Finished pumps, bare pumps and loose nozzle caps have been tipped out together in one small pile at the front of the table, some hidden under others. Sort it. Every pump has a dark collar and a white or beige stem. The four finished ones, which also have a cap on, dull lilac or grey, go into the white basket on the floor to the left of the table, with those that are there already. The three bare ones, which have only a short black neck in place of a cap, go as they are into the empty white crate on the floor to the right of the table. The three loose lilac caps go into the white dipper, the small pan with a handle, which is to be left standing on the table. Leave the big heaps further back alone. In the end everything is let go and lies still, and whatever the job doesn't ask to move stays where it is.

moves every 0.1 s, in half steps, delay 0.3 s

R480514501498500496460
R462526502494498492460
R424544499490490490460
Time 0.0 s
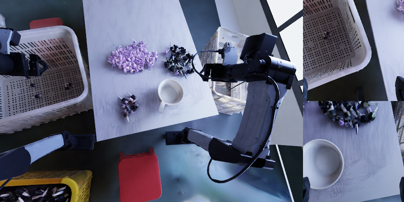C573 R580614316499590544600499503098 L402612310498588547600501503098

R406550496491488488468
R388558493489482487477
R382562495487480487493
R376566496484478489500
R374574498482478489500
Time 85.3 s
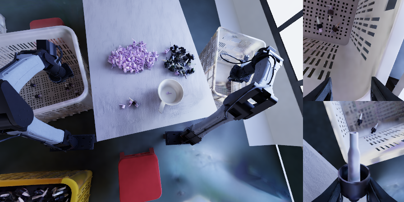C573 R648657335518598512586491449029 L403674328495599515581496558044

R590650548512514493490 L631466442490474498500
R580658546512514493490 L633472446492472498500
R556666537510516496490 L635482444492474498500
R543672530510516498490 L635490442492474500500
R529678523508516500490 L633498442490474500500
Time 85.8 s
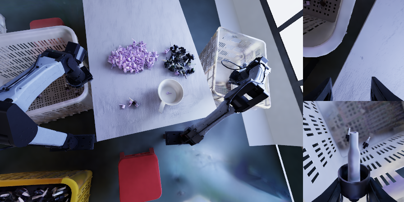C573 R668682341522597513581489442028 L432665318497600509577496563044

R519678517508516500490 L633508444488474501500
R511676513506516502490 L631520444484476501500
R508670508506516502490 L633526442482478503500
R508646508506514502490 L627528442484480501500
R508622508504512502490 L621530443484482501500
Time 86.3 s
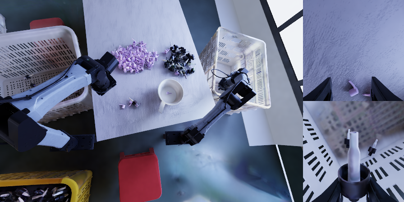C573 R671716342520598510577491437028 L463662309500600509573494568044

R510594510506510500490 L598530446484484503500
R508578508506508500490 L582530454486488505500
R502566502504508502490 L562530461488492505500
R502562502504508502490 L548528466488496507500
R500548500502506502490 L525524473490496508500
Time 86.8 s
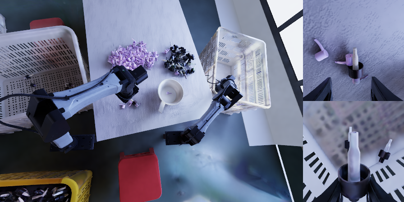C573 R671741342518598508574492433028 L490665301502600505569495572044

R494538496502506504490 L509520478490496508500
R492530494500504504490 L495518480490496508500
R492526494 L493518482490498508500
R492526494 L493518482490500508500
R492528494 L493518482492500508500
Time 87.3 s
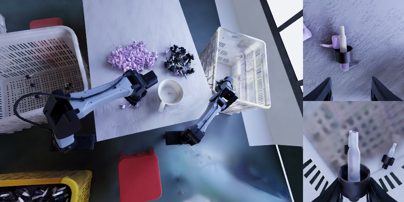C573 R672746343519598509573492432029 L498667298503600503568495573044

R494526494 L495516484492500508500
R496522496 L497512488494500506500
R500508500 L498506492
R504496506
R504490508
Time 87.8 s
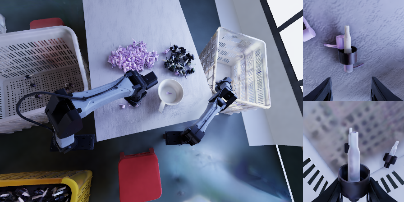C573 R671749342518598508572492431029 L498669297500600501567499574044

R504492508
R502494506
R502494506
R502494504
R502494504
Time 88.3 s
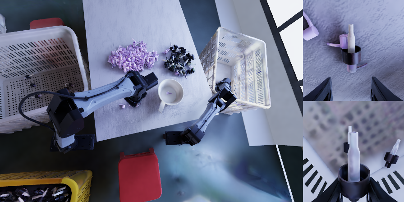C573 R672750342518598508572493431029 L497669296499600499567501574044

R502494502
R502494502
R502494502
R502494502
R502496502
R502496502
R502496502
R502496502
R502496502
R502496502500500500516 L504514504502500498500
R502496502500500500516 L510528508504500496500
R500498500500500500512 L508540506
R494504494 L504550502
R492506494 L500552502
R494504494 L502550502
L502546502
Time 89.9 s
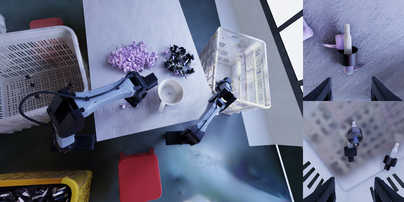C573 R673749343519598509572493431043 L498671296501600500567500574044

L500544502
R502496502 L500542502500500502500
R506492506 L498540502
R506490506 L498540500
R506490506 L496538500
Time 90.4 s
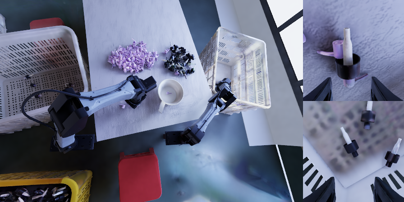C573 R671751341517598508572493431043 L498678296501600500567499574044

R506492506 L494534498
R504494504 L492532498498500502500
L492528498
L494522498
L494520498
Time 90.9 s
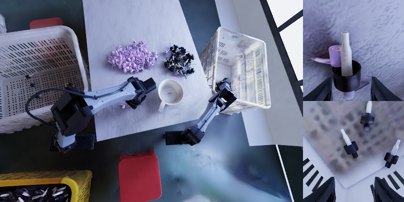C573 R672750342518598508572493431043 L498682296501600500567499574044

L492518498
L492518498
L492518498
L494516500
L496510500
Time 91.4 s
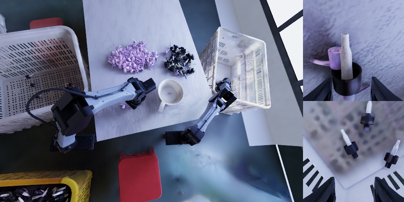C573 R672750342518598508572493431043 L498683296501600500567499574044

L498504500
hold
hold
hold
hold
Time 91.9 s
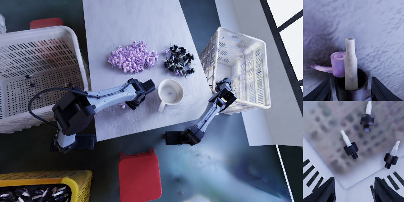C573 R672750342518598509572493431043 L497685296500600499567501574044

R498504498
R498504498
hold
R498504498
R498504496
R498504496
R496504498
R496504498
R496504498
R498504496
R498504496
R498504496
R496504498 L500498500500500500476
R496504498 L500498500500500500476
R496504498 L500498500500500500487
R498504498 L500498500500500502492
L500498500500500502492
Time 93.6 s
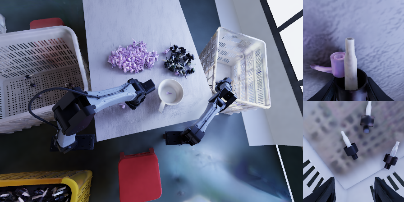C573 R672749343518598509572493431043 L497685296500600499567501574031

L500498500500500500492
L494486498498500502490
L490472494498500506490
L488452491498500506490
L492434494
L490412504502502498490
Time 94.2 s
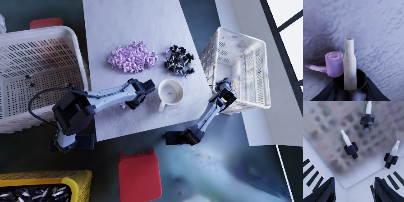C573 R672750342518598509572493431043 L497685295499600499567502574029

L488394509504504494490
L455396524508508490490
L420412536511508488490
L388444541510504490490
L378468539508504494490
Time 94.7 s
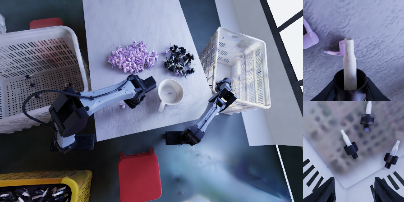C573 R672750342518598509572493431043 L496675295498600498569503573029

L401486528506502496490
L423490527506500496490
R498504498 L459492520506502494490
R498504498 L483490515508502494490
R498504498 L501490512508504494490
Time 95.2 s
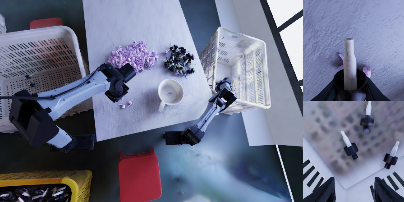C573 R672749343518598509572493431043 L474666300500600500567500574029

R498504498 L506490510508502494490
R498504498 L506490510506502494490
R498504498 L506490510506502494490
R498504498 L504490508506502496490
R498504498 L502492506
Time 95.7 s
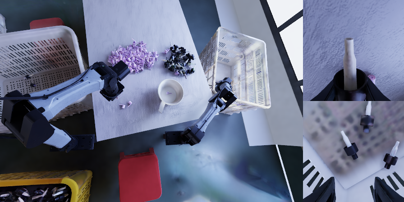C573 R672749343518598509572493431043 L470666302500600500567500574029

R498504498 L500496504
hold
R498504498
R498504498
R498504498
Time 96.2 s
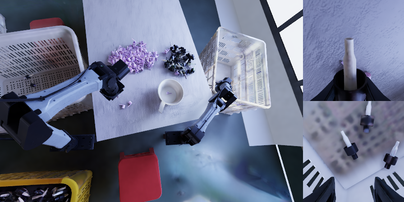C573 R672749343518598509572493431043 L470664303503600503568496573029

hold
hold
hold
R498502498
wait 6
R502480502500494498492 L476502505502502502490
R504464502500488496492 L453500512504506504490
R504432502498482496495 L427496519506508504490
R519384519502476490500 L415484524510510504490
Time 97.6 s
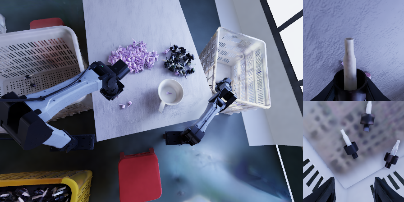C573 R672750342518598508572493431042 L470665303503600503568496573029

R529342529505468486500 L401482528514510505490
R531316529505464486500 L393484529514512505490
R525298523503458488500 L385488531514512507490
R513294513498454490500 L382490535514512507490
R500298502494452492500 L384490537514514507490
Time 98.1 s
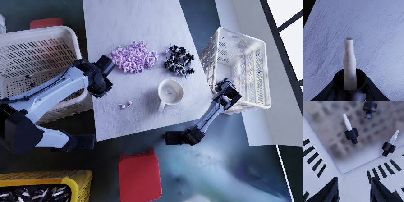C573 R668743339515599505579492439036 L453665306499600504568498573029

R490302496492452494500 L384490537514514507490
R480306491490452494500 L386492539514514509490
R471306487490450494500 L386494541516514509490
R457306484490448492500 L384502543516514509490
R445304484490446490500 L382506545518514509490
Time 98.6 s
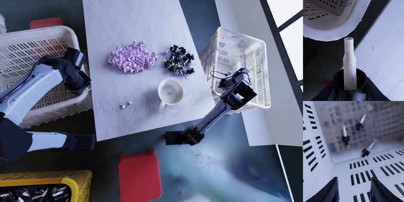C573 R671708342520598510591486461036 L426664311495599509568497574029

R421314480490444490500 L382514547518514509490
R399328477488444489500 L384524549518512509490
R375354468486446491500 L388540551514512509490
R367372464488450493500 L392554551512512509490
R356398458488454493500 L398564551514512507490
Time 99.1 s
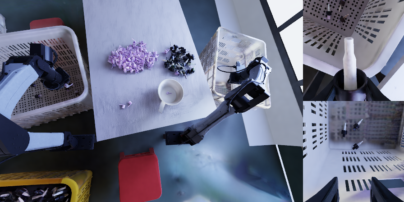C573 R664675340521597513597480489036 L400665316490598516568496574029

R352412453490458496500 L400570554516510507490
R344434451490462496500 L406578552516508505490
R344446451490464496500 L412586552516508505490
R342460449490468498500 L422594551514508505490
R344470447490472500500 L428600549514508505490
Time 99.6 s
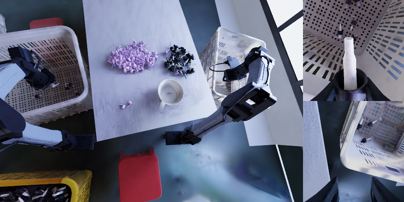C573 R636656334519597512596479520036 L377678319484597517567498574029

R344476443490474500500 L436608547514506503490
R345478439492478502500 L440610545514506503490
R345480439492480502500 L446612546514506503490
R349480439492480502500 L450610548514506503490
R349482439492482502500 L456610550514504503490
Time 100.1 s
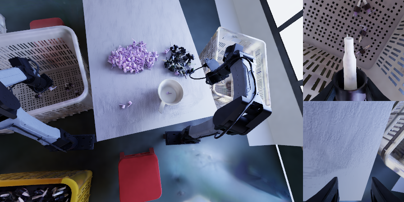C573 R602653325516598509588482544036 L363699321484597516567499574029

R351484437492482502500 L460612548514504503490
R353484437492482502500 L466618543512504501490
R355484437494482502500 L470622537510504500490
R355486439494482502500 L471624533510504498490
R354484441494482504500 L473626531508504498490
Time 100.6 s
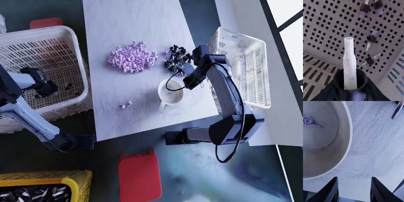C573 R568652317512599507577486562036 L356724322485598514567500574029

R352488447494480506500 L475626529508504498490
R348494455494480508500 L477628525506502498490
R346506455494478508500 L481622521506502496490
R346512455496478508500 L483618517504502496490
R346522457496476508500 L487604515504502496490
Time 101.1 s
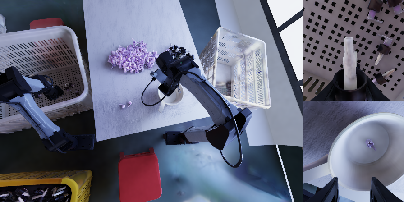C573 R536652307509599506562489578036 L351750324486598512567500574029

R346528461498476510500 L491592514504502496490
R351536465497476512500 L496578510504504494490
R359540466498478510500 L500570506502504494490
R379536471498480510500 L502560502502502494490
R395530473498484508500 L506554502502502494490
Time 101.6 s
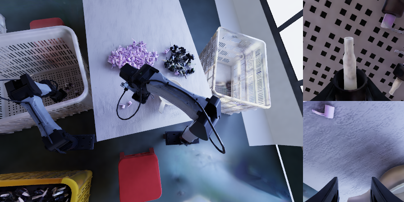C573 R504659298507600503545494589036 L346771326486598512567500574029

R421518478500486508500 L510548502502502494490
R435510483500490506500 L508544504502502494490
R458500490500494504500 L510534500502502494490
R474492495 L512524499502502494490
R490488496 L514518497502502494490
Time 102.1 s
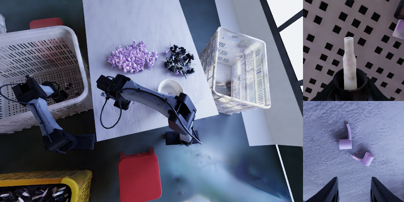C573 R484669292504600502532497595036 L344780327486598512567500574029

R492486496 L514518499504502494490
R492486496 L514516501504502494490
R494486496 L514516501504502494490
R496490494 L512516501
R500494494 L508512502
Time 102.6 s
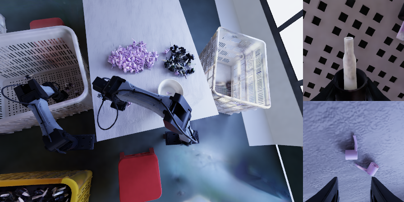C573 R480670291503600502531497595036 L343781327486598512567500574029

R502496494 L502504506
L496496510
L492494510
L494496508
L496496504
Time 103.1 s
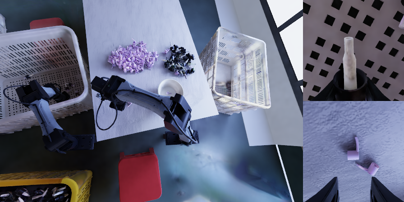C573 R479669291502600502531497595036 L346784326490599513568498574029

hold
hold
hold
R494514504502500504500 L500498498498500500516
R490530506504500506500 L500498498498500500516
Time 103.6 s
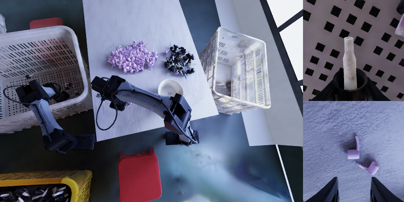C573 R479669291503600502531498595036 L345784327489598514568497573029

R492544506502500506500 L500498498498500500512
R494548504
R492544506
R494544506502498504500
R496542506
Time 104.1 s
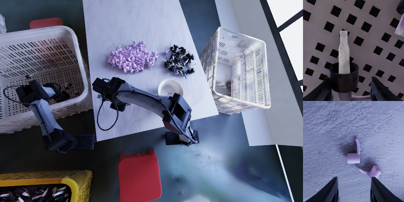C573 R479672291502600502531498595036 L345784327489598514568497573044

R498544504
R500542504500500500500
R500540504
R500536504
R502536504 L498498504
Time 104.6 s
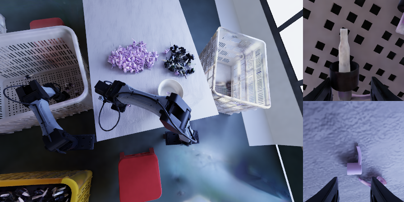C573 R479678291501600502531498595036 L346784326489598514568497573044

R504534502500498498500 L498498504
R506532502 L498498504
R506526502 L498498504
R506520502 L498498504
R504516502 L498498504
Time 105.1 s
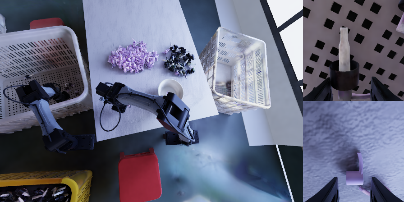C573 R479683291501600502531498595036 L346784326490599513568497573044

R504516502
R506516502
R506514502
R504510502
R500504504
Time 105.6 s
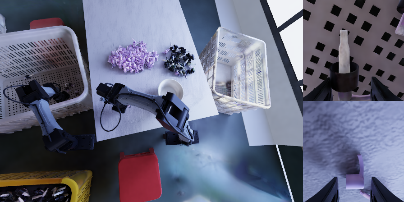C573 R479684291501600502531498595036 L345784327489598514568497573044

hold
hold
hold
R502498500500502498474
R500498500500502498474
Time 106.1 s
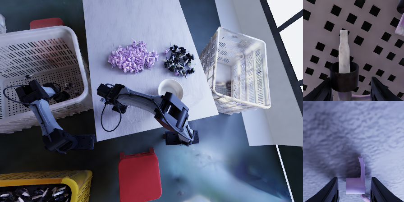C573 R479686291501600502530498595036 L345784327489598514568497573044

R500498500500502498487
R502498500500502498493
R500498500500502500493
R502498500500500500493
R508484498498500496490
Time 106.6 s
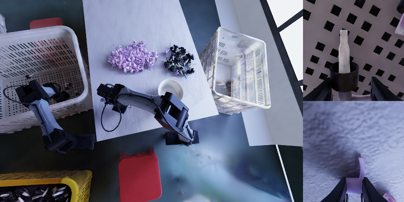C573 R479686291501600502530498595018 L345784327489598514568497573044

R514470495496500494490
R514448493496500494490
R514432493
R514406497500498500490
R514384501502496502490
R541368518506494510490
R571364533507492516490
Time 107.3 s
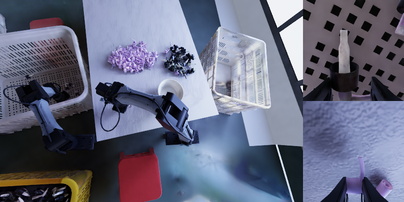C573 R481681290506600500530498595018 L345784327489598514568497573044

R606396543507494516490
R620436541507494512490
R611472527504496506490
R589486520504498506490
R545486514504496508490
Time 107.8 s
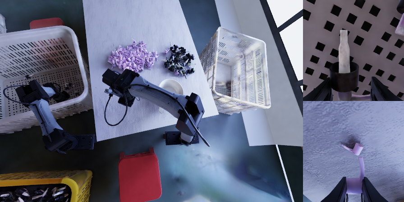C573 R492662296501600502531497595018 L345784327489598514568497573044

R516484507506494510490
R494482502506492510490
R492484498506494510490
R494484498506496508490
R494484498506496508490
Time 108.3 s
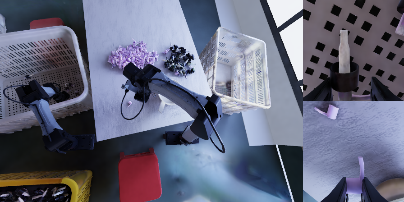C573 R507661300502600501533498594018 L345784327489598514568497573044

R494484496504496508490
R496490496502496506490
R496496496
R498502498
hold
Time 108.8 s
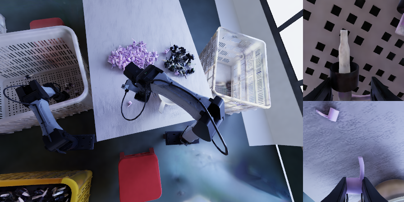C573 R507659300499600504531497595018 L345784327489598514568497573044

hold
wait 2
R522500505500496502490 L500482500
R542498510500492504490 L500462500
R571492517500492506490 L502434500
R589482526502492508490 L496408510
